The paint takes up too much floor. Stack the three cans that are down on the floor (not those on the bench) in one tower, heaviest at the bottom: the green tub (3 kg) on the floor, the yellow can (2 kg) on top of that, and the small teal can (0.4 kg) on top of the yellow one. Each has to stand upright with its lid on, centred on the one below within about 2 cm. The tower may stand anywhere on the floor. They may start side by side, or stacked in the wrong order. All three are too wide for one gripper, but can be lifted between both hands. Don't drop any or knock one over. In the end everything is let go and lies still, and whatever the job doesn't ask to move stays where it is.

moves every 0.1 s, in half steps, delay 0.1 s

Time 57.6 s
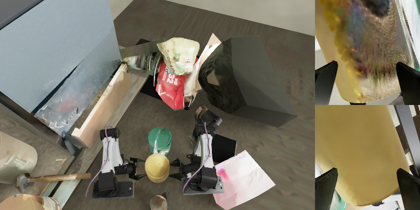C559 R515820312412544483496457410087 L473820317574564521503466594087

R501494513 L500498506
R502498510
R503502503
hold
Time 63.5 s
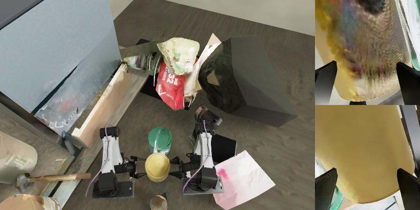C559 R514814315410541486496460408088 L474815319578559521503463593087

R482400449473504532500 L534370475494514415500
R484398446471504533500 L532372475493514413500
R483398447469504533500 L529376482494512415500
R482396449467506532500 L526378485495510418500
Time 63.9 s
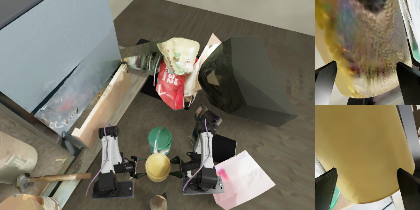C559 R515812314410541484499461408088 L476811317583552518503463593087

R482394449467506532500 L522378488496508422500
R482390445463506530500 L521378487496506427500
R481388442461506531500 L519378486495506429500
R478386443459504531500 L515378489497504434500
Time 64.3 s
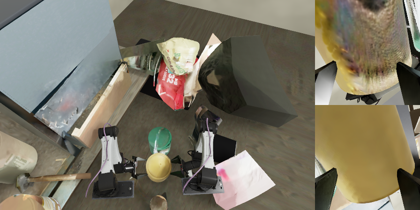C559 R516808314410541482501462407088 L477807316588544517501462593087

R476384442459502531500 L513376490498502436500
R475382442457498530500 L510374491499500441500
R475378442456496527500 L509376493502500442500
R473378441454496526500 L508376492502500444500
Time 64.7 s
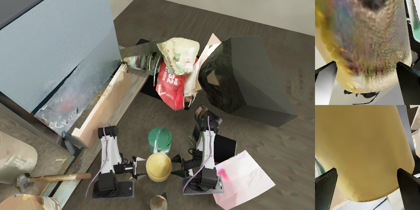C559 R516803314410540480504462407088 L478803315590540518498462592087

R472378443455494525500 L508376492503500447500
R473380441455494525500 L506376492502502449500
R473380441455496525500 L506376490501504451500
R473378441455498525500 L508376490501504451500
